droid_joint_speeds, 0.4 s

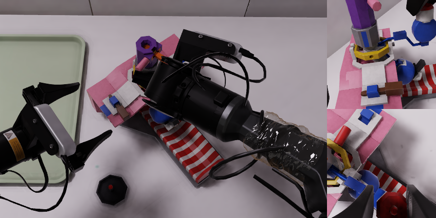R joints 53 110 -91 -30 69 79, 326 -32 198, 45 -11 -89, -28 -96 -3, 27. L joints -1 82 -20 64 -54 -21, 283 138 197, 60 -74 -31, -80 -59 -15, 98. Camera -28 -8 864, 43 2 -90, 2 -100 -1

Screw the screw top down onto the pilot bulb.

[-0.11, -0.33, 0.53, 0.04, -0.69, -0.72, 0.54, 0.00, 0.00, 0.00, 0.00, 0.00, 0.00, 0.00]
